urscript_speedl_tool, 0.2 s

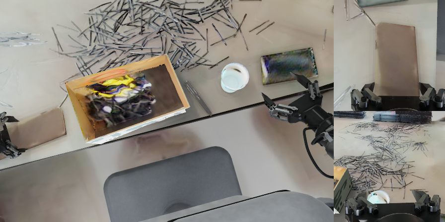R 266 964 226, -44 57 70, 85 2 52, 88. L -424 1190 123, 25 96 10, 36 0 -93, 86. Camera 1199, 0 99 16, 100 0 0

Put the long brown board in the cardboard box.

speedl(in_tool([0.000, 0.000, 0.000, 0.00, 0.00, 0.00]), a=5) # right
rq_move(0) # right
speedl(in_tool([0.013, -0.005, -0.002, 0.00, 0.02, 0.01]), a=5) # left
rq_move(122) # left
